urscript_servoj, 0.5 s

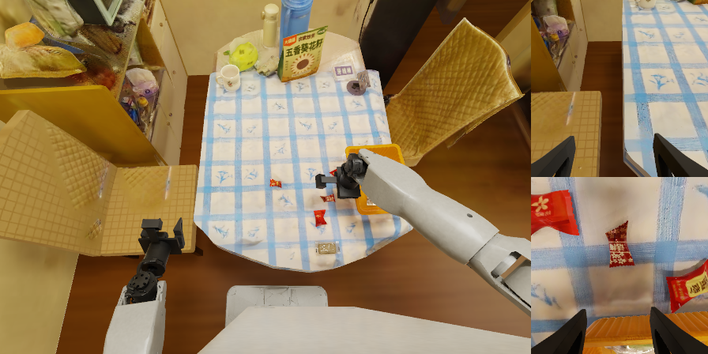R joints -21 -37 54 81 35 -34 65, 484 -207 98, 1 -1 -100, 100 0 1, 48. L joints -40 7 11 -108 10 7 8, 348 344 188, 89 0 -47, 0 -100 0, 61. Torso joints -89. Base. Head 0 66. Camera 161 59 959, 40 0 -92, 0 -100 0
servoj([-0.3728, -0.6439, 0.9430, 1.4160, 0.6147, -0.5888, 1.1366]) # right
rq_move(118) # right
servoj([-0.6985, 0.1276, 0.1985, -1.8814, 0.1661, 0.1212, 0.1463]) # left
rq_move(82) # left
set_torso([-0.089])
set_base([0.000, 0.000, 0.0000])
set_head([0.0000, 1.1591])

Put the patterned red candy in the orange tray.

servoj([-0.3523, -0.5976, 0.9297, 1.3698, 0.6141, -0.6254, 1.0971]) # right
set_base([0.000, 0.000, 0.0003])
set_head([0.0000, 1.1604])
